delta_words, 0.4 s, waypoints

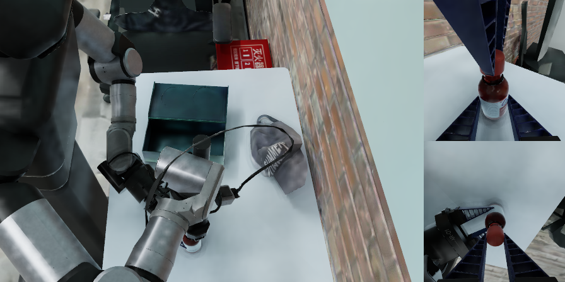R -58 942 340, 0 100 0, 42 0 -91, 29. L -59 1016 341, 66 25 -71, -73 -1 -68, 46. Camera 1057, 0 84 54, 100 0 0

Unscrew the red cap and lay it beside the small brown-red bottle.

R right 1 up 22 tipaway 0 close 29 L right 0 tipaway 0 close 46
